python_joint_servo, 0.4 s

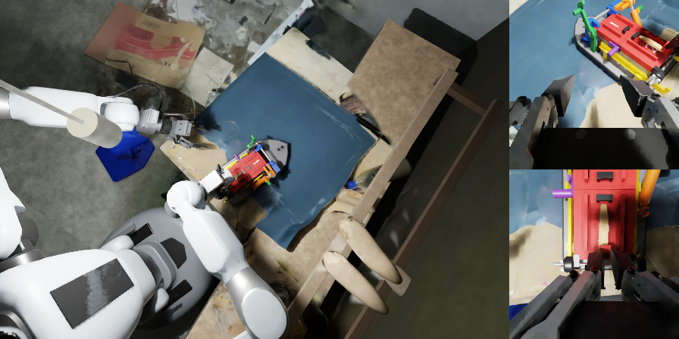R joints 19 82 -80 96 147 8 72, 431 86 96, 36 1 -93, 1 -100 -1, 12. L joints -17 -8 84 -108 -63 3 11, 462 260 140, 55 -54 -64, -71 -71 -2, 59. Camera 463 -40 1087, 8 11 -99, 81 -59 0
right.servo_j([0.331, 1.437, -1.391, 1.678, 2.566, 0.140, 1.253])
right.gripper.move(0.012)
left.servo_j([-0.291, -0.139, 1.465, -1.887, -1.105, 0.051, 0.195])
left.gripper.move(0.059)

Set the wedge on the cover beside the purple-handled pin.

right.servo_j([0.324, 1.480, -1.411, 1.647, 2.550, 0.165, 1.285])
right.gripper.move(0.000)
left.gripper.move(0.060)
